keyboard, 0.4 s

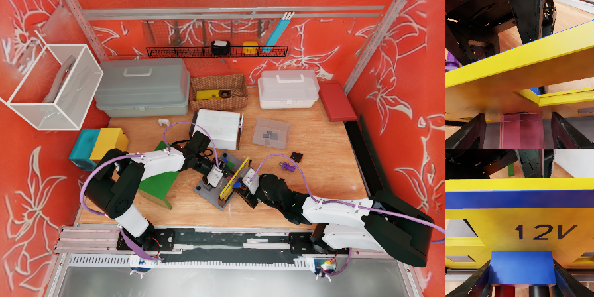R 46 779 302, -70 51 50, 59 0 81, 44. L 11 769 320, 81 54 -24, -52 45 -72, 50. Camera 845, -2 86 51, 100 2 0

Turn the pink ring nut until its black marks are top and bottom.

R> x44 L> a14 r7 w8 k3 e1 j6
